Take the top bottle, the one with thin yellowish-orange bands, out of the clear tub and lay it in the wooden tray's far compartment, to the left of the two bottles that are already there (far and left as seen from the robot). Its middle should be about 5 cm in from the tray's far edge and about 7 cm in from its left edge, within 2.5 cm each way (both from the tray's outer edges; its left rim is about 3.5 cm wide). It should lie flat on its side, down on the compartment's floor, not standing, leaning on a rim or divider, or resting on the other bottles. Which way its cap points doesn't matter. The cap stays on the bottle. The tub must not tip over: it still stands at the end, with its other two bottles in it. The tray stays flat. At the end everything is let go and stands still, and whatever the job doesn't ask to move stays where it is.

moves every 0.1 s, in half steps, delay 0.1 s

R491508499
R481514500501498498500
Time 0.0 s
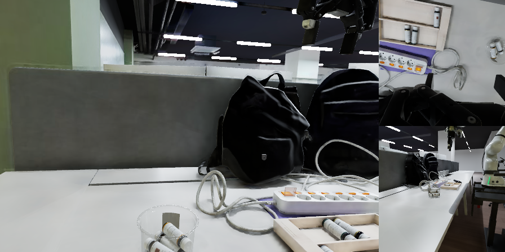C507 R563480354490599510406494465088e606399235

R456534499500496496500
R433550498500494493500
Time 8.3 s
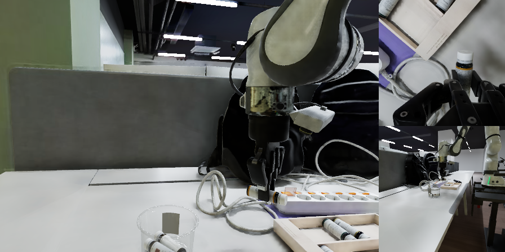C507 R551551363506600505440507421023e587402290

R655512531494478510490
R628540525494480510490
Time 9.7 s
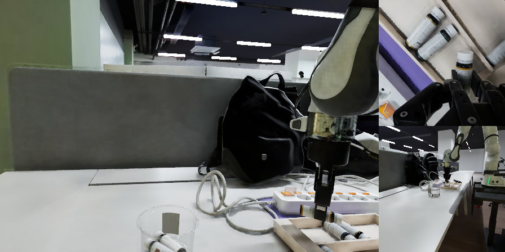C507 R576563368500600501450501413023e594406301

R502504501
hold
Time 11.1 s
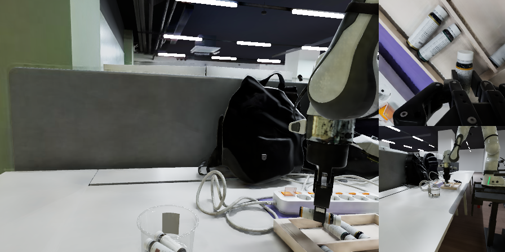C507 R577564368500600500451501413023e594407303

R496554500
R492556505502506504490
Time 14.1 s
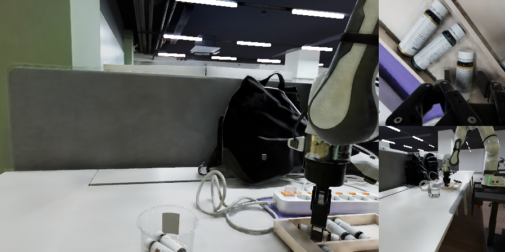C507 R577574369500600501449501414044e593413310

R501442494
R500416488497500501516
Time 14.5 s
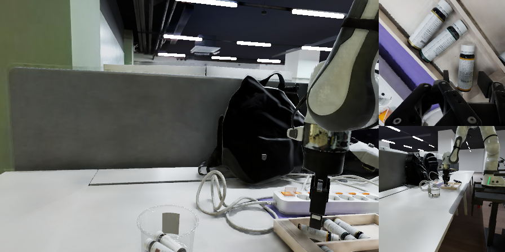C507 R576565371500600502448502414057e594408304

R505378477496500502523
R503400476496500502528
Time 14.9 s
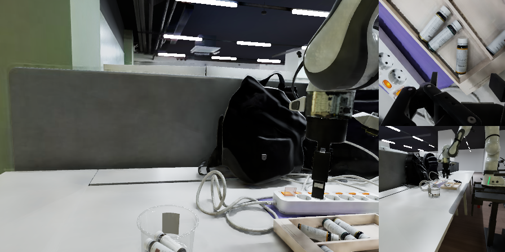C507 R577549371501600503448503415087e594401290

R500484477495498504500
R499498478495498504500
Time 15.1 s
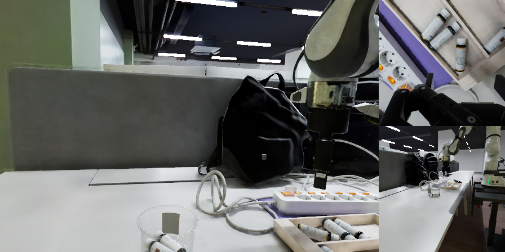C507 R577546370502600503448504415088e594400287

R500504481493498503500
R498502485495498504500
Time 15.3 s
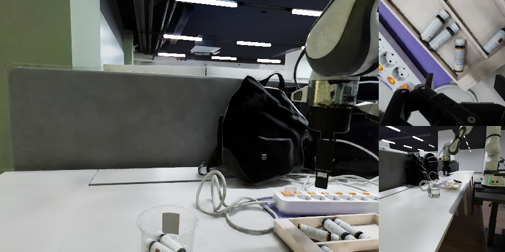C507 R577546370502600503448503415088e594400287

R498502487495498504500
R499500490
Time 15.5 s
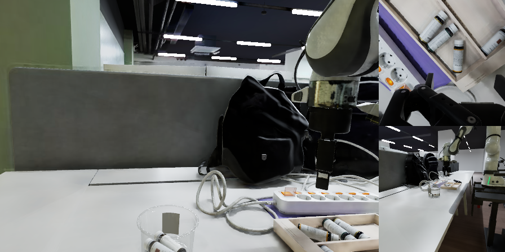C507 R577547369501600502448502414088e594400287

R500500493
R499498497
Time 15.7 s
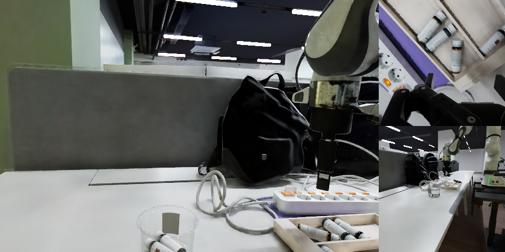C507 R577547368500600501449501414088e594400287

hold
hold
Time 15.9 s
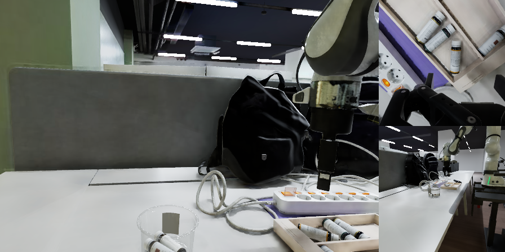C507 R577547368500600501449500414088e594400287

hold
hold
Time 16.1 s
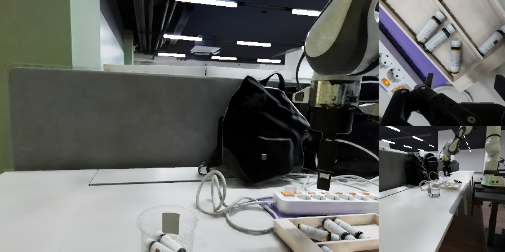C507 R577546368500600501449501414088e594400286

hold
hold
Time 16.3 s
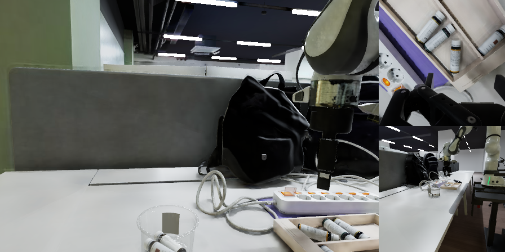C507 R577546368500600501449501414088e594400286

hold
hold
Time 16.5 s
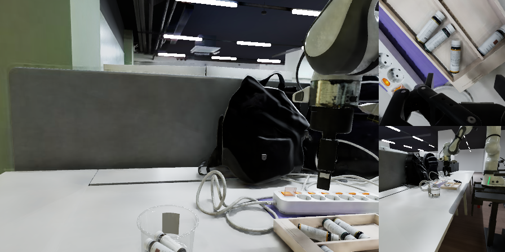C507 R577546368500600501449501414088e594400286

hold
hold
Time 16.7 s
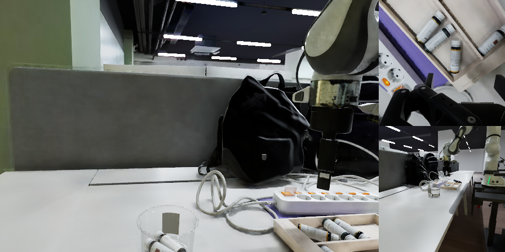C507 R577546368500600501449501414088e594400286

hold
hold
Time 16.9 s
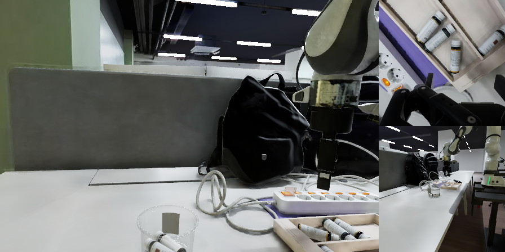C507 R577546368500600501449501414088e594400286

hold
hold
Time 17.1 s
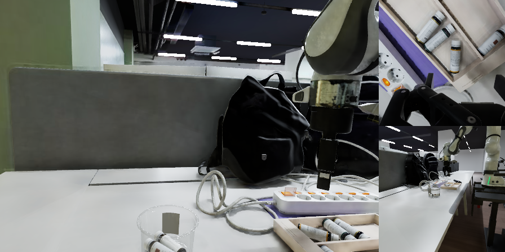C507 R577546368500600501449501414088e594400286

done
